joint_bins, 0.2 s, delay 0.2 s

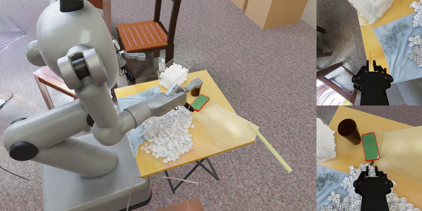R joints 10 2 -23 -79 9 53 1, 476 -33 43, 50 29 -81, 38 -92 -9, 23. L joints 36 14 -7 -119 7 57 -25, 260 273 47, 41 -9 -91, -21 -98 0, 15. Camera 1 -889 1052, 23 66 -72, 94 -33 0

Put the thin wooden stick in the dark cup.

128 128 128 128 128 128 128 80 128 128 128 130 128 127 128 49
